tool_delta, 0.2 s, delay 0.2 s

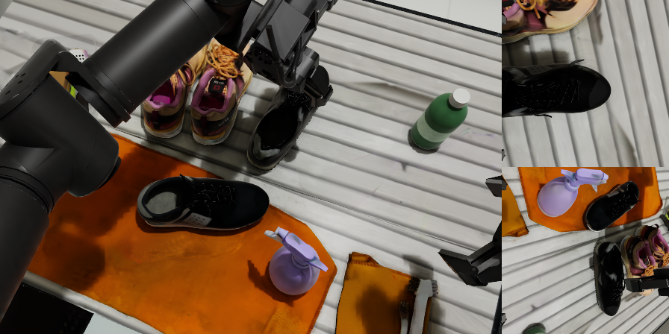R 261 561 132, -45 82 36, 63 0 78, 106. L 62 671 385, 10 98 15, 84 0 -54, 106. Camera 826, 0 94 34, 100 0 0

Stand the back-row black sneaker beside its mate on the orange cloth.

R500500500500500500499 L486504551499499499495
